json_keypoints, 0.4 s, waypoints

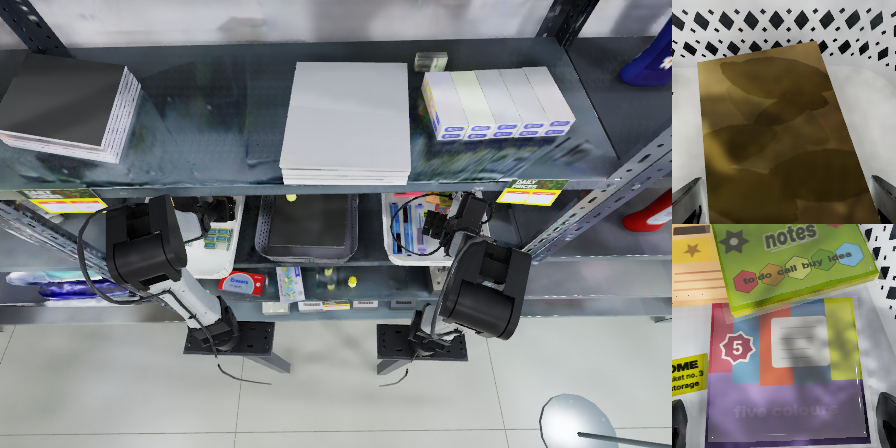R 313 -328 404, 63 -12 -77, -22 -98 -2, 94. L 376 322 397, 73 0 -68, 0 -100 0, 78. Camera -125 -44 1241, 46 3 -89, 3 -100 -2
{"right": {"points": [238.3, -313.4, 496.4, 325.7, -272.3, 405.1, 301.0, -383.7, 402.6]}, "left": {"points": [287.9, 323.0, 478.9, 375.6, 273.5, 397.3, 375.9, 371.4, 397.0]}}

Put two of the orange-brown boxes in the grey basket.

{"right": {"points": [249.6, -317.1, 486.2, 336.1, -276.5, 393.8, 312.2, -388.5, 393.2]}, "left": {"points": [288.1, 322.7, 478.9, 375.8, 273.4, 397.2, 376.0, 371.4, 397.0]}}
